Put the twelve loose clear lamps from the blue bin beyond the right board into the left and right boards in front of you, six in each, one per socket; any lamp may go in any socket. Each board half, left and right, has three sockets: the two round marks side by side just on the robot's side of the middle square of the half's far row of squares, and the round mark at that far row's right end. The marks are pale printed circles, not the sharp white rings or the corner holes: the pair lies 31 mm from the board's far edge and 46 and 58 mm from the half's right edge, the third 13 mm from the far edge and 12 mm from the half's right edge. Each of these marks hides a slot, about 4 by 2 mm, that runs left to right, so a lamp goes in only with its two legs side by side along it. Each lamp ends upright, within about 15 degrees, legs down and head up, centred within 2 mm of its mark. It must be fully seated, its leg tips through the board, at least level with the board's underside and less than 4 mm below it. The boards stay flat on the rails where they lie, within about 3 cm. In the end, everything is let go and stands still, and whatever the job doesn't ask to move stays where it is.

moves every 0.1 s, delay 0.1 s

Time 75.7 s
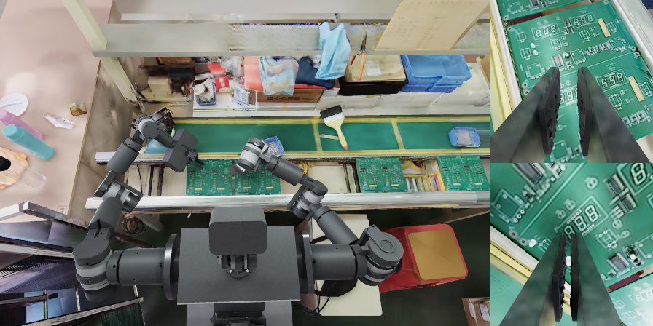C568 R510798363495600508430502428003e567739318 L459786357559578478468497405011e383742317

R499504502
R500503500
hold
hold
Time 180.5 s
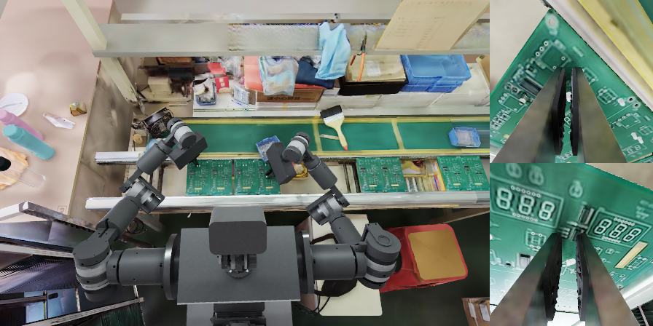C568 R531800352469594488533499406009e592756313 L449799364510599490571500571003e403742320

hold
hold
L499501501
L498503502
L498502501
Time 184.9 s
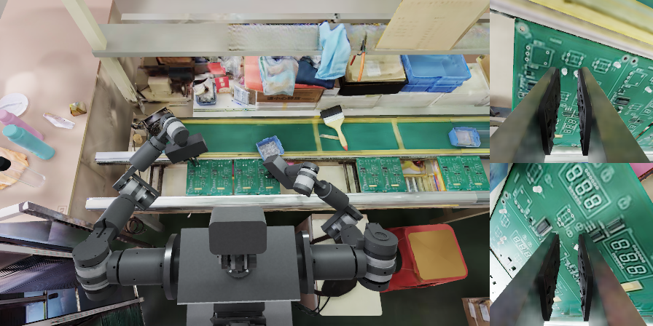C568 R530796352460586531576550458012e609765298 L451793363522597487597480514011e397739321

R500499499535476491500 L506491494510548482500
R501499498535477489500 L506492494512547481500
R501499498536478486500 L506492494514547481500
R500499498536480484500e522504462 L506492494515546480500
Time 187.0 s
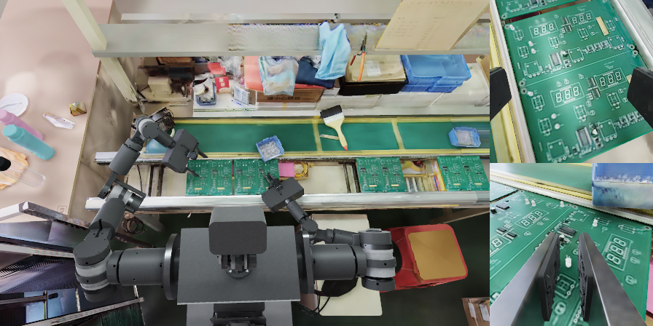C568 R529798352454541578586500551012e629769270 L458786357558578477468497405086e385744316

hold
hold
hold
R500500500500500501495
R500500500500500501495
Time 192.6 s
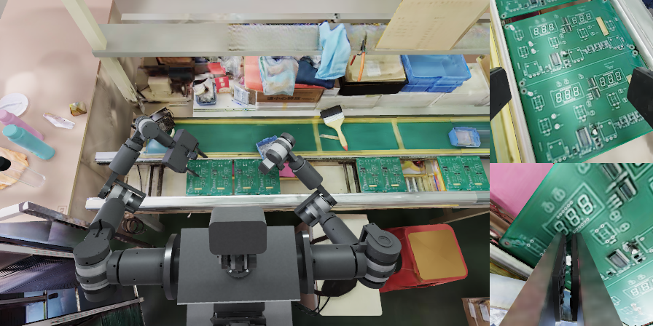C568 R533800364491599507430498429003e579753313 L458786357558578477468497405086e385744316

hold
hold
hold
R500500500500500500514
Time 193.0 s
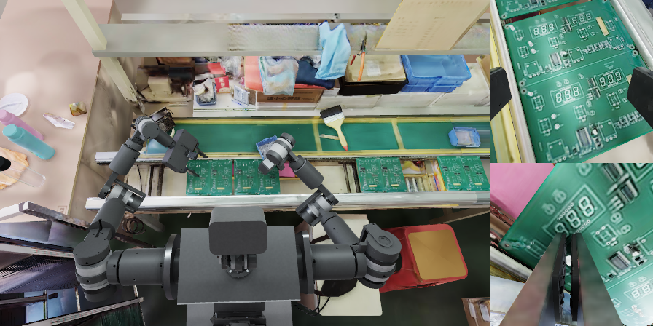C568 R534800364491599507430498429003e580753313 L458786357558578477468497405086e385744316

R500500500500500500507
hold
hold
hold
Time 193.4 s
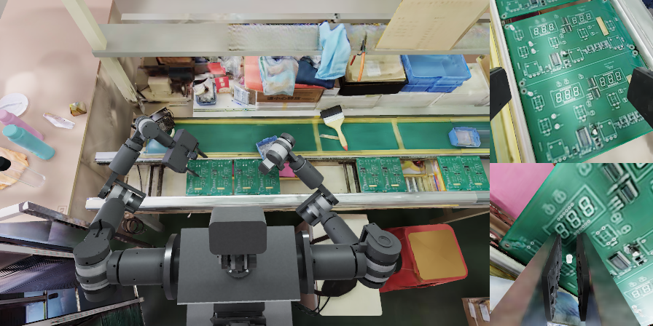C568 R534800364491599507430498429009e581753313 L458786357558578477468497405086e385744316

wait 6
R500498500
R500497499
R500495499
R501493498e509495506
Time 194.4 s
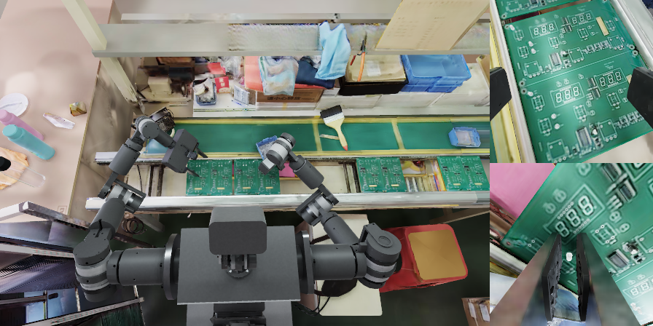C568 R534799364491599507430499429009e581752314 L458786357558578477468497405086e385744316

R501488496502496499500e511494507
R502485495505492497500
R501477493510482492500
R501469492514473487500
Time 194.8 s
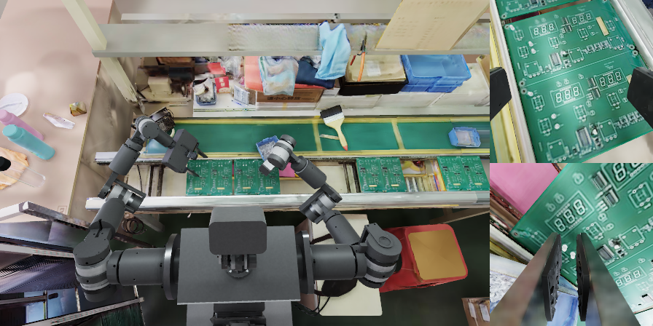C568 R534792361494599514441508420009e583750316 L458786357558578477468497405086e385744316

R502478505516467483500
R503490518516464479500e508484511
R503496524515465476500e505483511
R503498527514466474500
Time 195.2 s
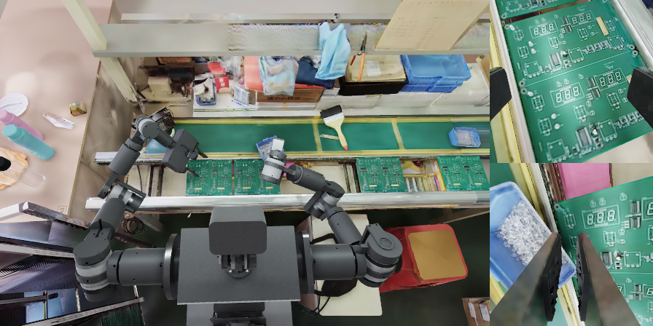C568 R535785366509592538495538408009e584745319 L458786357558578477468497405086e385744316

R503499527512467472500
R503499527511468470500
R503498527509470467500e490494502
R503498527508472465500e487498499
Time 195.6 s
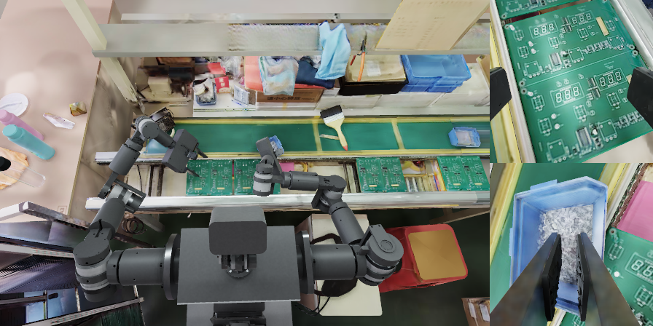C568 R536784379523576561555541427009e583740322 L458786357558578477468497405086e385744316

R502502524507475465500
R503505523506477465500
R503509514504483472500
R504513506502490480500e493516490
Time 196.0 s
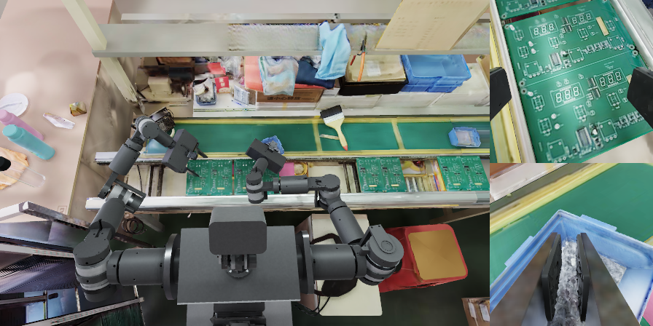C568 R537787387533556576588511454009e579739321 L458786357558578477468497405086e385744316

R502511502501495490500e496520488
R500508499
R500503500
hold
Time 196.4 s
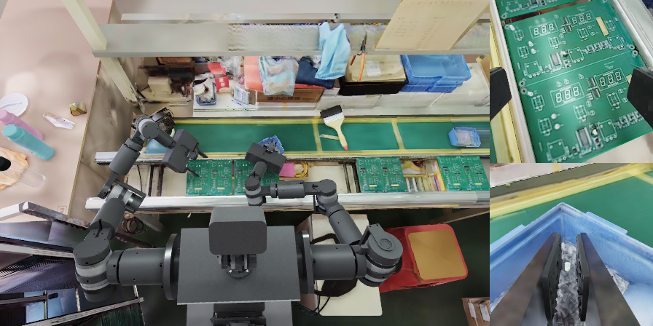C568 R537790387534552578591503459009e578743319 L458786357558578477468497405086e385744316

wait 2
R499501500
R498503500
R499505500
R499507500
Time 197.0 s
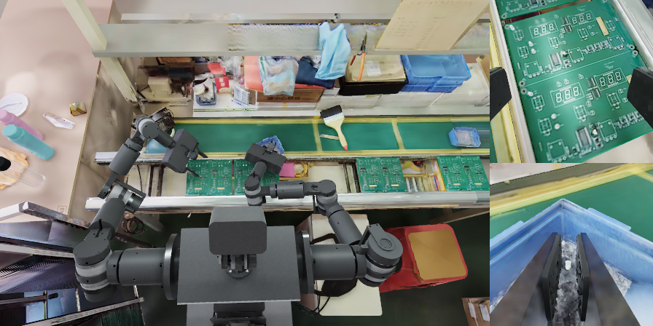C568 R537791388534552578591503459009e577744318 L458786357558578477468497405086e385744316

R500504500e499508494
Re499507495
hold
hold
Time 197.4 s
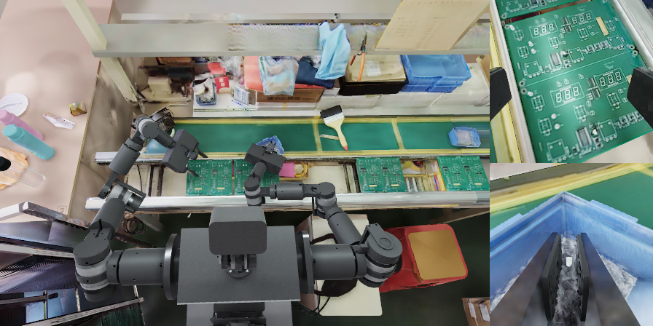C568 R537792388534552578591504459009e577746317 L458786357558578477468497405086e385744316

hold
R500500500500500500495
R500500500500500500495
R500500500500500500496
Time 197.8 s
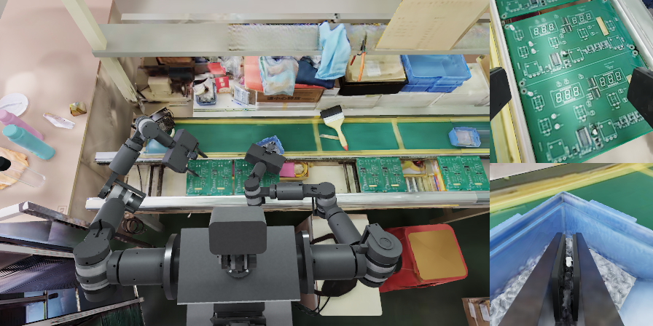C568 R537792388534552578591503459003e577746317 L458786357558578477468497405086e385744316

hold
hold
R500500500500500500508
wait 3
R500499500
R500498500500501502500
R500495499501506510500
R501493499502511516500
R501492496505519527500
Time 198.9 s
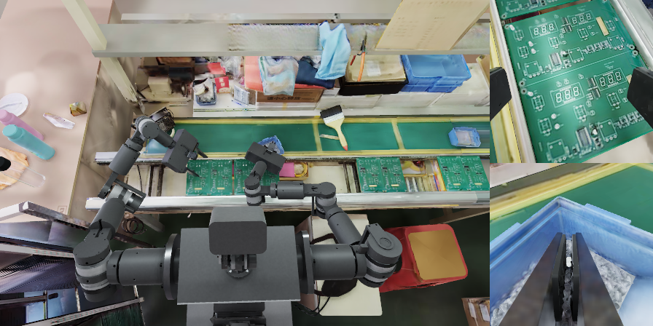C568 R537790388533556576586515451003e578747317 L458786357558578477468497405086e385744316

R501493493507526536500e502514490
R502494492508530539500e499515489
R503495492507532539500
R502495492506534538500
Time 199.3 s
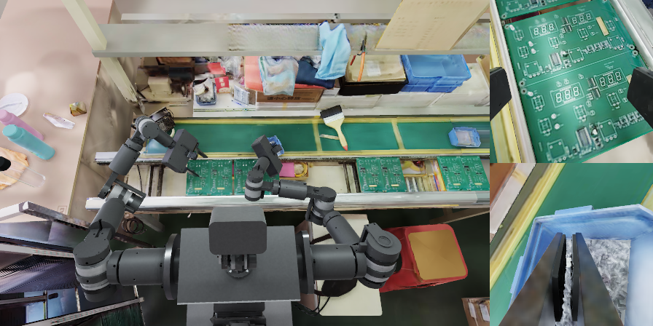C568 R538788385530567568536558427003e577751313 L458786357558578477468497405086e385744316

R502494491506535536500
R502495488504536535500
R502496486501536534500e497500499
R502497480495534531500e499497503
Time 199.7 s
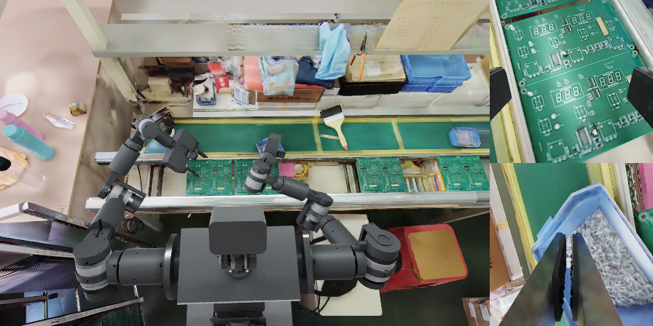C568 R539786379525579556460561431003e575753311 L458786357558578477468497405086e385744316

R503497476491531529500
R502501471486528527500
R503504468482526524500
R502517480482529521500e508498506
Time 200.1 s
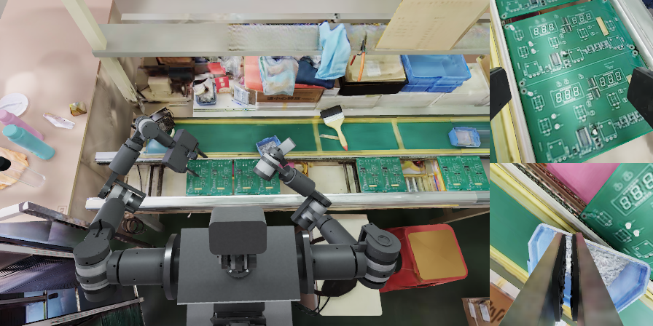C568 R541786368510595529416524451003e575753311 L458786357558578477468497405086e385744316

R500529494484532519500e514497508
R502521502490520510500
R501510503496508504500
R500507504499505502500
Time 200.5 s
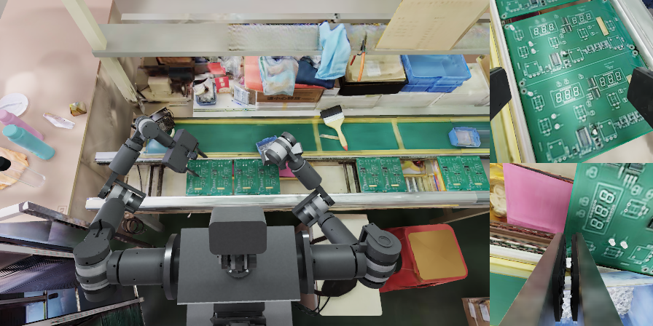C568 R541794367500599513403503477003e578753313 L458786357558578477468497405086e385744316

R500508503498506501500e511496506
R500507503498507502500e512493508
R501505505498507502500
R500505503498504501500
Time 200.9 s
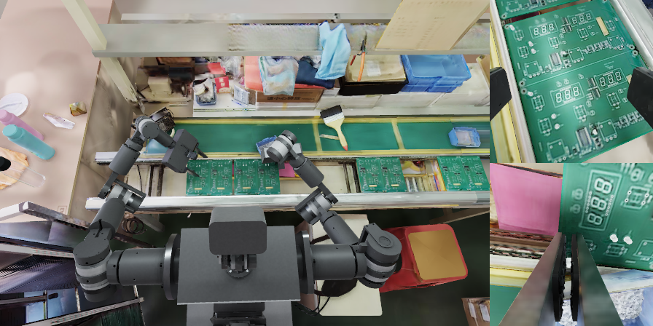C568 R541797368499600510401500487003e580752314 L458786357558578477468497405086e385744316

R500504501
R500502500e507498503
Re507498503
hold
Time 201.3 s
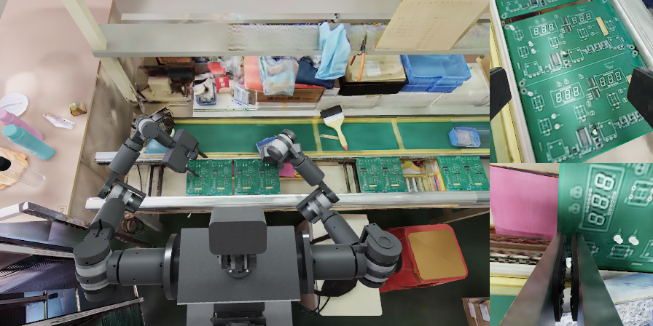C568 R541799368499600508401500488003e581751315 L458786357558578477468497405086e385744316

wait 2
R499500500
R498501500
R499502500
R500502500
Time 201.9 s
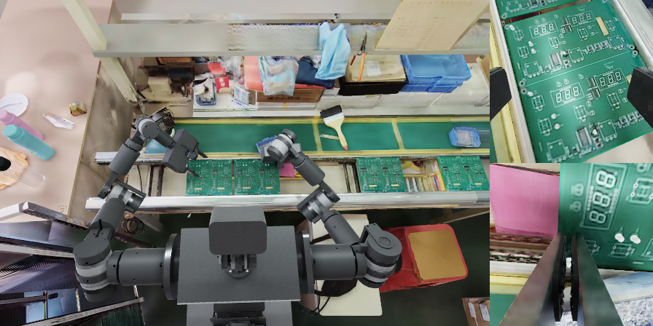C568 R541799368498600509401499488003e582751315 L458786357558578477468497405086e385744316

Re508497503
Re508497503
hold
hold
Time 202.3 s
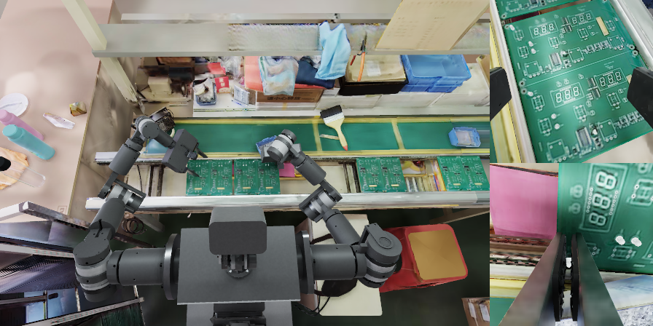C568 R541799368499600508401500488003e583750316 L458786357558578477468497405086e385744316

hold
R499501500
R499503500
R499502500
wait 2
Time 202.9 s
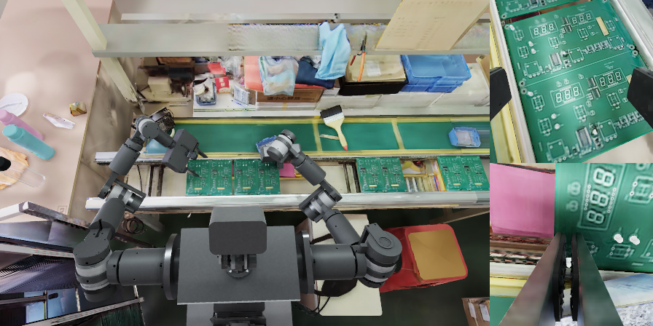C568 R540800368498600509401499488003e583750316 L458786357558578477468497405086e385744316

hold
R501499499
R501497499
R501498500
hold
hold
hold
R499500499
R499501499
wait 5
R501499501
hold
hold
hold
hold
R500501500
R500501501
R500502501
R500503500
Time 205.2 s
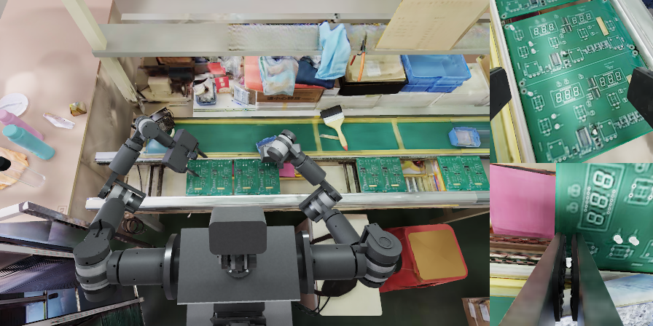C568 R540799368498600509401499488003e583750316 L458786357558578477468497405086e385744316

Re506498502
Re506498502
hold
hold
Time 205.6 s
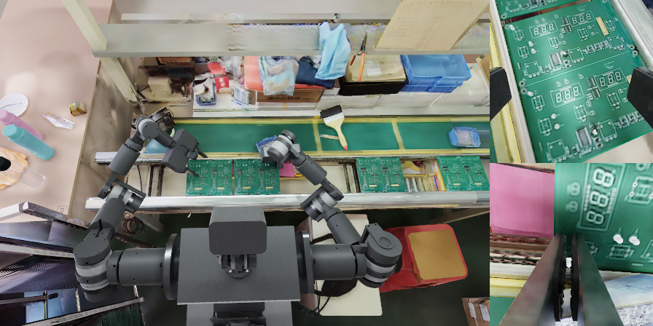C568 R540800368498600509401499488003e584750317 L458786357558578477468497405086e385744316

hold
R500499500
R500497499
R501497499
R501498499
R501500500
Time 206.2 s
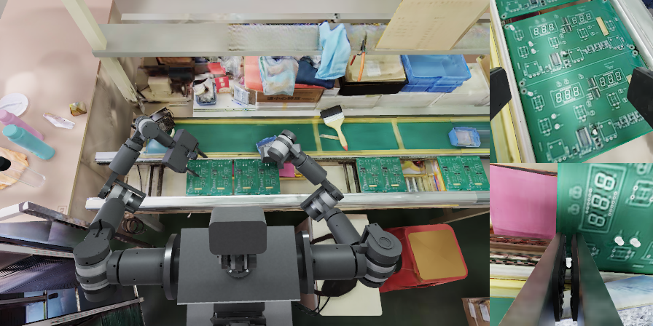C568 R541799368499600509401500488003e585749317 L458786357558578477468497405086e385744316

R500501501e507497503
R500502501e507497503
R501503500
R500502500
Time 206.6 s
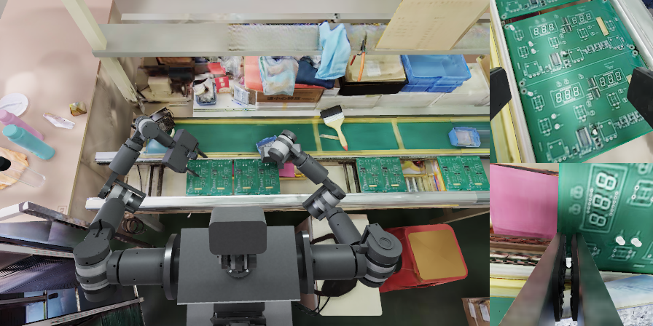C568 R541799368498600509401499488003e586749318 L458786357558578477468497405086e385744316

hold
hold
hold
hold
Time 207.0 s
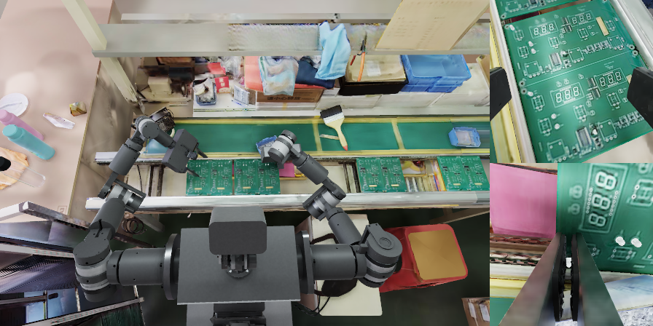C568 R541800368498600509401499488003e586749318 L458786357558578477468497405086e385744316

hold
R500501500
R500502500
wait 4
R500500500500500500514
R500500500500500500507
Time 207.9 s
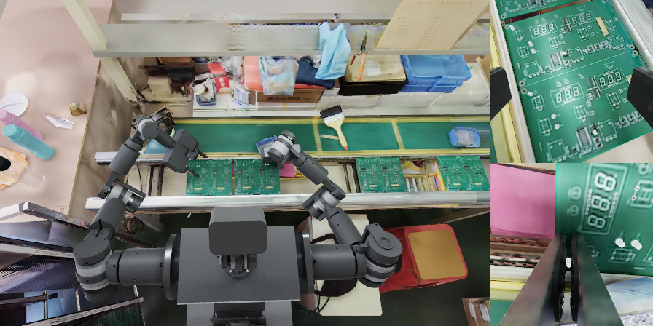C568 R541800368498600509401499488011e586749317 L458786357558578477468497405086e385744316

hold
hold
hold
hold
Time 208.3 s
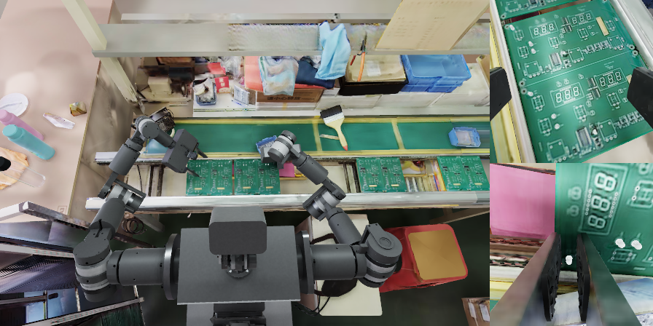C568 R541800368498600509401499488010e586749317 L458786357558578477468497405086e385744316

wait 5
R500499499
R501498498
R501496497
R500494495
R501492495501497500500
R502490495501495500500
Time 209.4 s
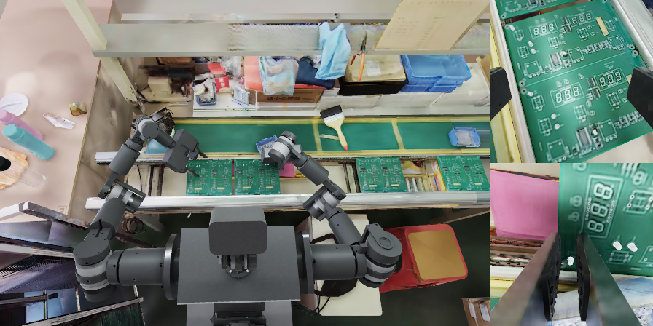C568 R541798367498600510401500487010e587749317 L458786357558578477468497405086e385744316

R500484492502481501500
R498478490504468502500e518497503
R497473487507459501500
R495470485509454501500
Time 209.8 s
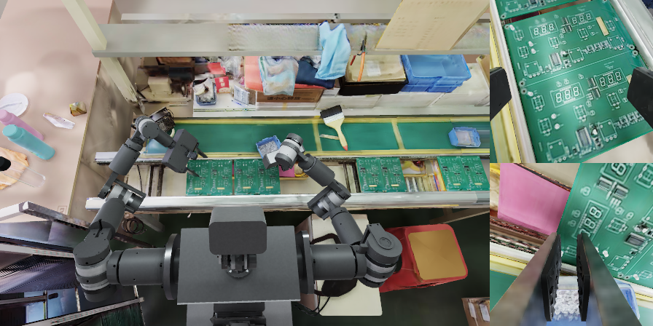C568 R540789362491599513416500446010e593748318 L458786357558578477468497405086e385744316

R495470485510454500540
R496471486511455500540
R497482490509466500540e507503498
R498492494507477499536e502507495
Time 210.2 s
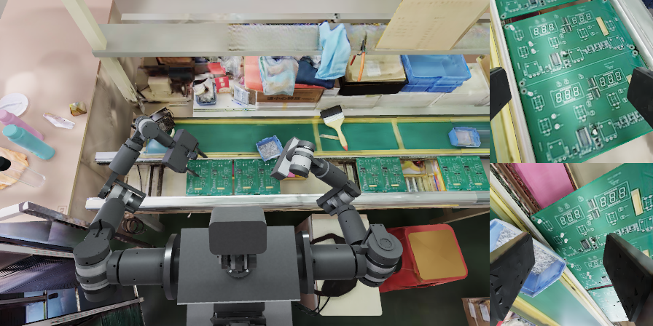C568 R538778357480596519465511407065e599747319 L458786357558578477468497405086e385744316

R498499497504488499520
R500502499502496500500
hold
hold
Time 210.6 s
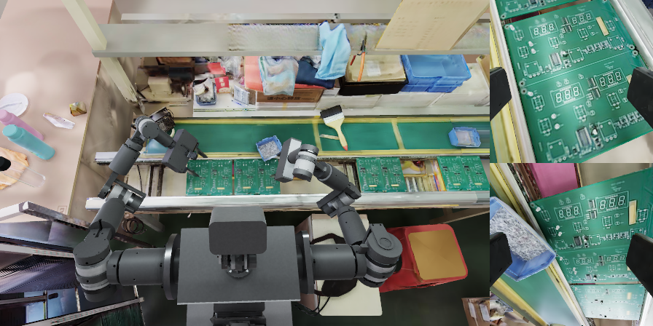C568 R538778355479596520475514404085e600748318 L458786357558578477468497405086e385744316

hold
hold
hold
hold
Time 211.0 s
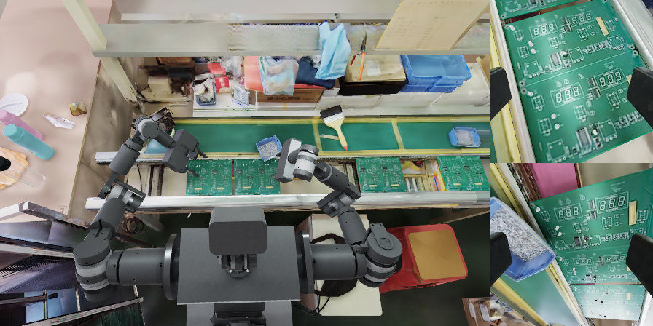C568 R538778355479596520475514404085e600748318 L458786357558578477468497405086e385744316

hold
hold
hold
hold
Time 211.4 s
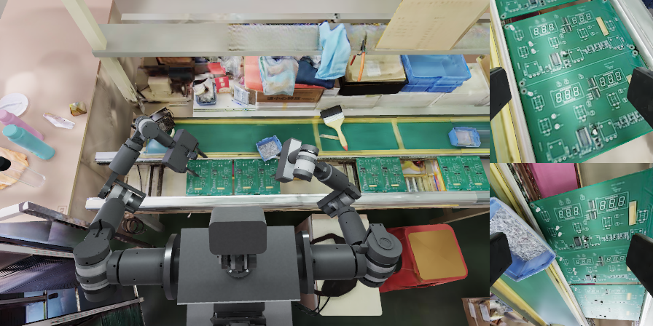C568 R538778355479596520475514404085e600748318 L458786357558578477468497405086e385744316

hold
hold
hold
hold
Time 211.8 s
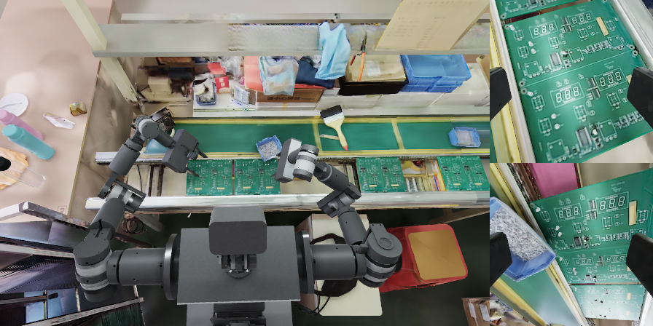C568 R538778355479596520475514404085e600748318 L458786357558578477468497405086e385744316

done
